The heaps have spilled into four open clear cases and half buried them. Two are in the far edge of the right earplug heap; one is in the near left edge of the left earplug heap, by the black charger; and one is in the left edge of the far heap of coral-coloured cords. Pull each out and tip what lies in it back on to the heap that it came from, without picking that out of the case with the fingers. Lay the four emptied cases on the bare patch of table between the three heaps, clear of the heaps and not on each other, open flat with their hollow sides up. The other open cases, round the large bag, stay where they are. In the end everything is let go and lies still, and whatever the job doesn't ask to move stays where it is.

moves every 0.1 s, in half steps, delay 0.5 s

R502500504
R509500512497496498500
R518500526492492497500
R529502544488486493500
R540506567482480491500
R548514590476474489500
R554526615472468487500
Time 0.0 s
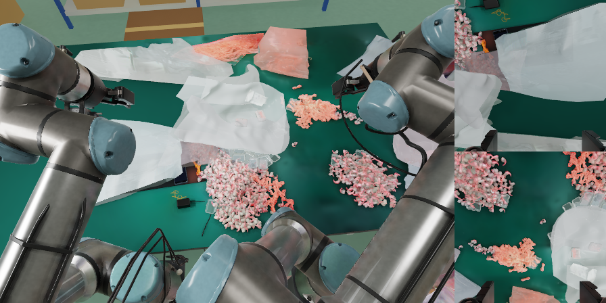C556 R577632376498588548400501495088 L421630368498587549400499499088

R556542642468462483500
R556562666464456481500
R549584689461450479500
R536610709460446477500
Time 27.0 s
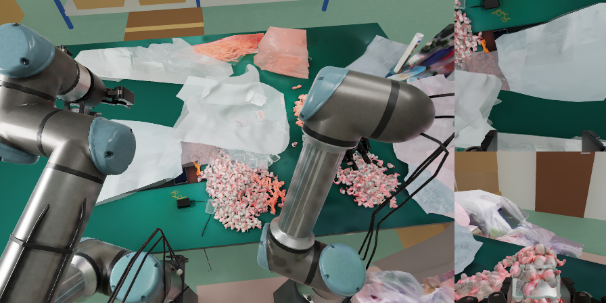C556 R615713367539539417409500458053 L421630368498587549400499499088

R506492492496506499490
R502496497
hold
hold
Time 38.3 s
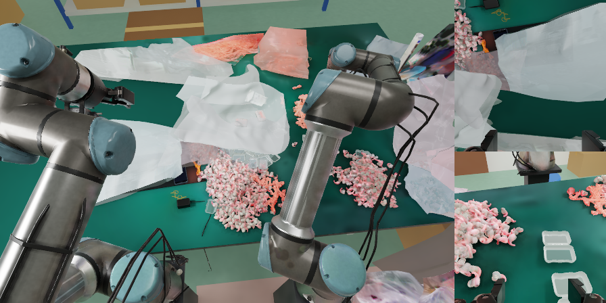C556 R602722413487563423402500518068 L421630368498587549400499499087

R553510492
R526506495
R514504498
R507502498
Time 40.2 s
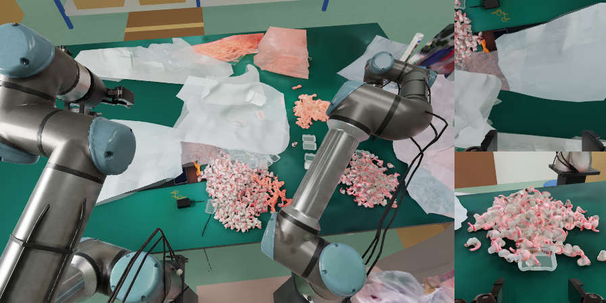C556 R634731408485556419402500518068 L421630368498587549400499499087

R490506463
R493502462
R493500465
R495498469
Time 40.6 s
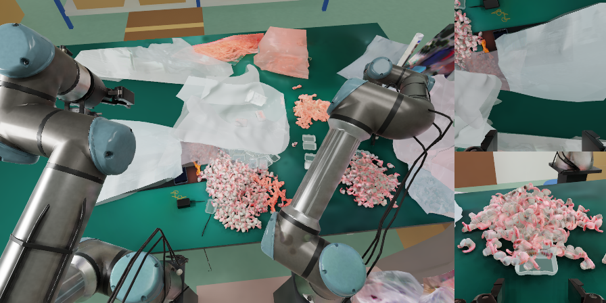C556 R633733405485556419402500518068 L421630368498587549400499499087

R496498475
R497496480
R498496486
R498496489
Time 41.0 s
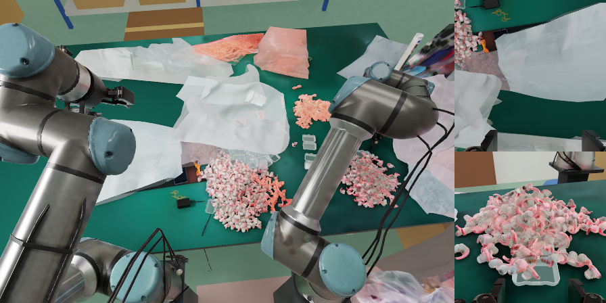C556 R631734400485556419402500518068 L421630368498587549400499499087

R498496493503500500460
R499496494503500500460
R500496497503500500460
hold
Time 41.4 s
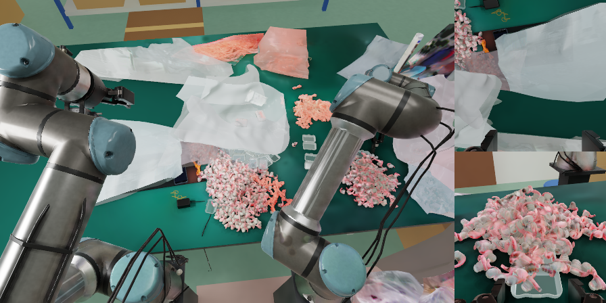C556 R631734397485556419402500518068 L421630368498587549400499499087

R500498500500500500460
R500498500500500500460
R502490501500500500460
R502482501
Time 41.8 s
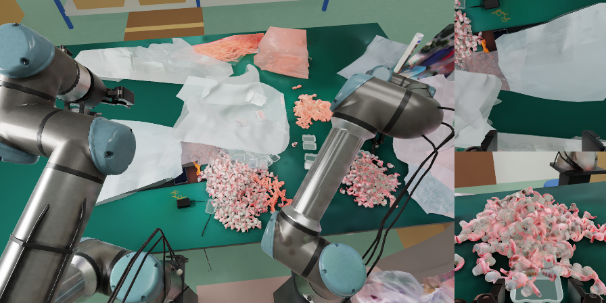C556 R631734396485557419402500518053 L421630368498587549400499499087

R502458501
R500434503
R499404502
R500382500
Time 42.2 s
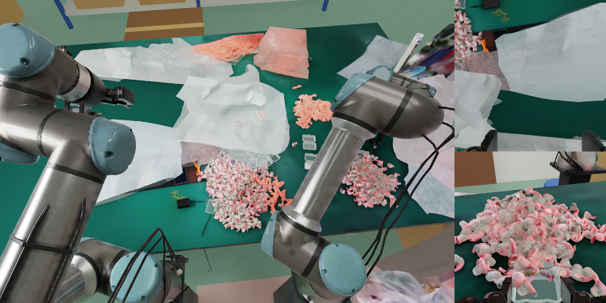C556 R631734396485557419402500518053 L421630368498587549400499499087

R504392485497498500490
R505408469493496500490
R509426454489494502490
R511440446489494502490
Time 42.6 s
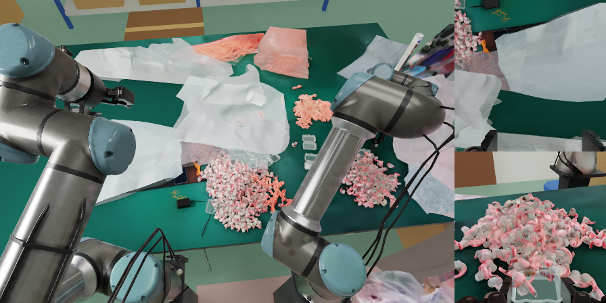C556 R631727396485557419402500518053 L421630368498587549400499499087

R512460444486492502490
R511474446486492502490
R511484448486492502490
R510492450486492502490
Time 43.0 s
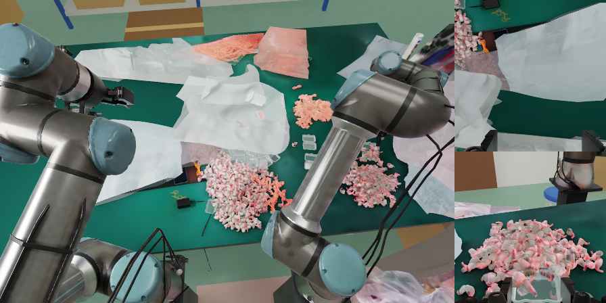C556 R631715393486555418401500517053 L421630368498587549400499499087

R510494453486492502490
R509496454487492500490
R507498463489494502490
R508498466492494501490
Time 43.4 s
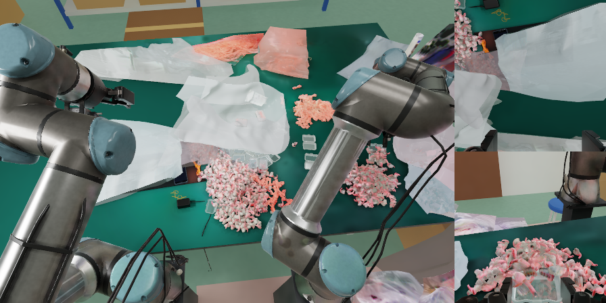C556 R633711387488551415401500514053 L421630368498587549400499499087

R507498468492494501490
R505498469492494501490
R505500476494496501490
R504500478494496501490
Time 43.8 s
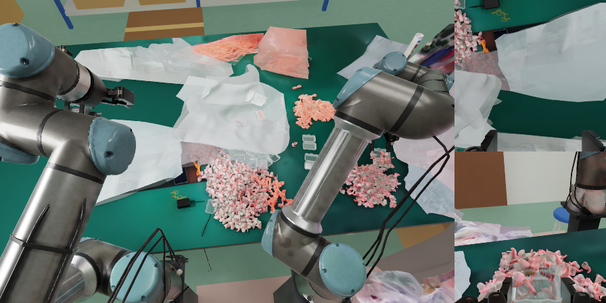C556 R634711382490546412401500511053 L421630368498587549400499499087

R506500479494496501490
R506500479493496500490
R506498479493496500490
R503498482494496501490
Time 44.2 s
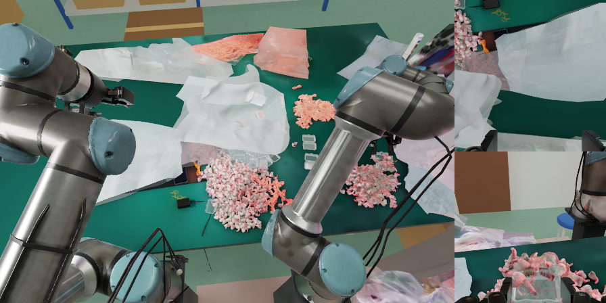C556 R634711378492543410400500509053 L421630368498587549400499499087

R506488472493496500490
R507478460492494501490
R508478466493496500490
R505482474494496501490
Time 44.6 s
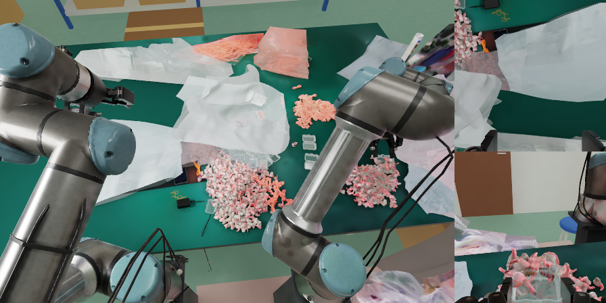C556 R635711376493541409400500507053 L421630368498587549400499499087

R504488485
R502494491
R501496496
hold
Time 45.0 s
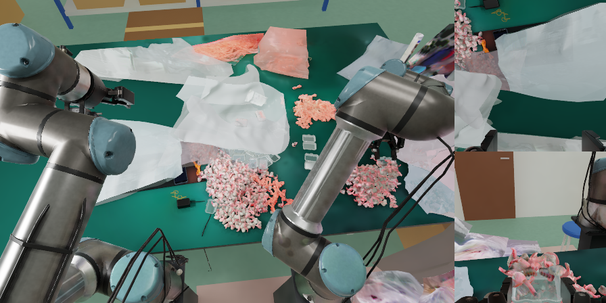C556 R636709372495539408400500505053 L421630368498587549400499499087

hold
hold
hold
hold
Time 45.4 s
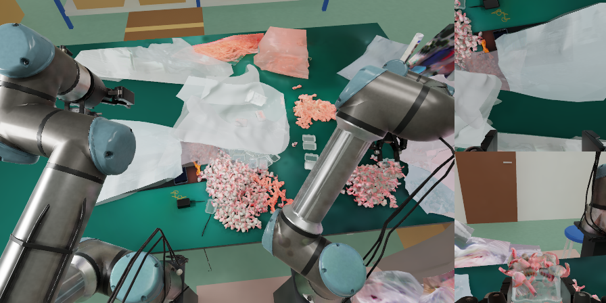C556 R636708370496537407400500504053 L421630368498587549400499499087

R500502500499518454490
R500502500497536410490
R500502500495554369490
R502502501493564342490
R502500501493570328490
R500500503492574320490
R500502503491576314490
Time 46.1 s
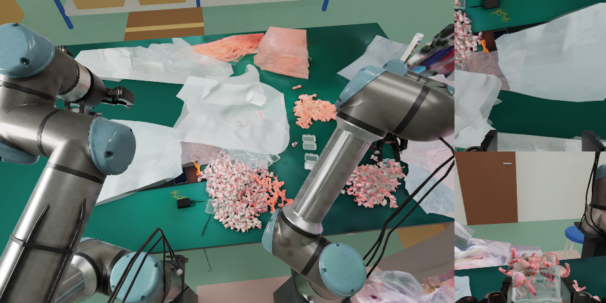C556 R636708370496537407402515510053 L421630368498587549400499499087

R499502502492578307490
R500502500491582301490
R500504500491584294490
R500502500492586287490
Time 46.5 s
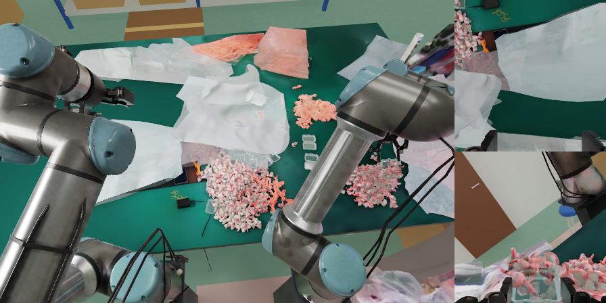C556 R636708370496537407428564529053 L421630368498587549400499499087

R500502500489590280490
R500502500490592273490
R500502500489594267490
R500502500491580304490
